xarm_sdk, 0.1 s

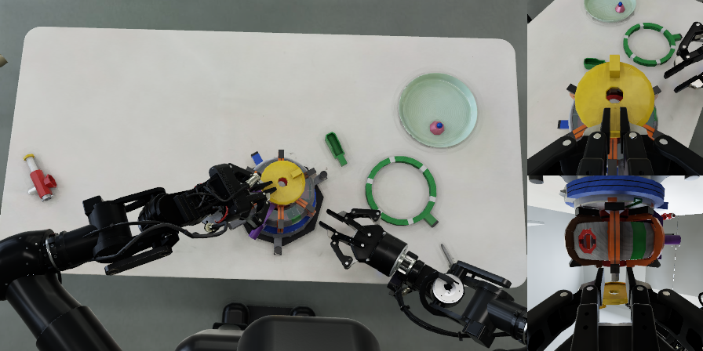R 310 -95 167, 49 84 -25, -86 51 1, 26. L 353 33 252, 36 -61 -70, -85 -52 2, 11. Camera 140 29 1358, 21 1 -98, 5 -100 0
right.set_servo_cartesian([309.8, -95.1, 167.1, 178.5, 75.4, -121.9])
right.set_gripper_position(254)
left.set_servo_cartesian([352.6, 33.1, 251.7, 178.7, -45.4, -57.7])
left.set_gripper_position(110)

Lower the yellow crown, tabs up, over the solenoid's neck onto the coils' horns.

right.set_servo_cartesian([309.7, -94.9, 167.1, 178.6, 75.3, -121.7])
right.set_gripper_position(266)
left.set_servo_cartesian([353.1, 33.8, 245.9, 179.6, -45.2, -58.4])
left.set_gripper_position(0)
